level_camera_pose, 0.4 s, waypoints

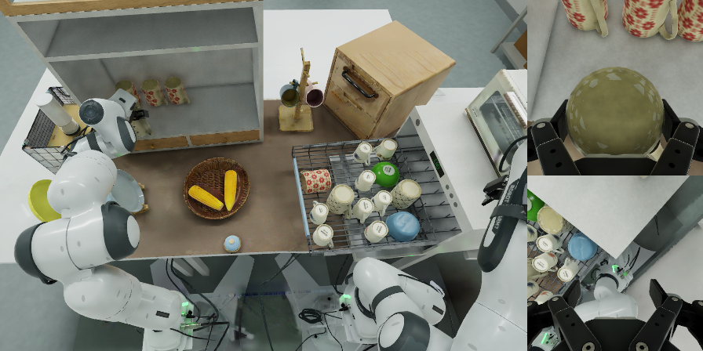R 591 659 254, 0 100 -1, 72 -1 -70, 88. L -517 870 746, -11 79 61, 98 -1 20, 80. Camera 1090, 0 87 49, 100 0 0
R648665314500600499572499430088 L371717437489579561598499520080

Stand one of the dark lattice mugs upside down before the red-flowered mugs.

R648665313500600499572499430088 L361724453487577563598500521039
